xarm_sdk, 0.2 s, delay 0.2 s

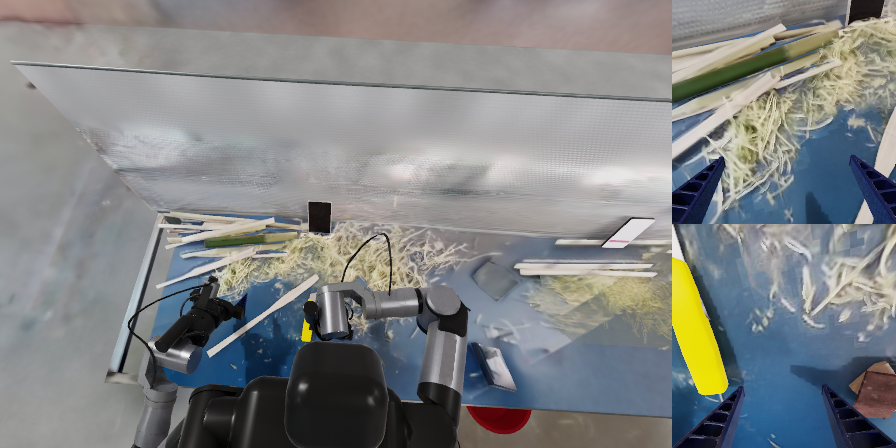R 233 -8 59, 0 1 -100, -18 -98 -1, 65. L 342 315 114, 77 -22 -59, -28 -96 -1, 103. Camera 75 -14 1197, 43 1 -90, 6 -100 2
right.set_servo_cartesian([232.8, -7.7, 58.9, -179.7, 0.1, -10.6])
right.set_gripper_position(535)
left.set_servo_cartesian([342.1, 315.2, 114.1, -178.9, -53.7, -17.3])
left.set_gripper_position(850)

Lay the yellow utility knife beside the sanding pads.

right.set_servo_cartesian([277.1, 58.7, 46.3, -179.9, -0.3, -4.4])
right.set_gripper_position(507)
